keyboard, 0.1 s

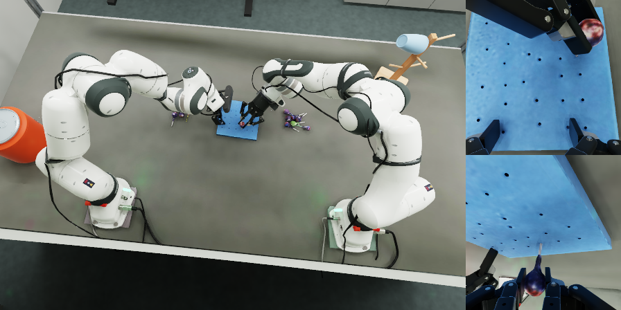R 65 1143 569, -62 58 -53, 71 14 -69, 26. L -21 1188 634, 37 93 -5, -14 0 -99, 85. Camera 1206, 2 94 34, 100 -2 0

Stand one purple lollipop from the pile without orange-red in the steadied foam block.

R> r1 x26 L> r1 x1
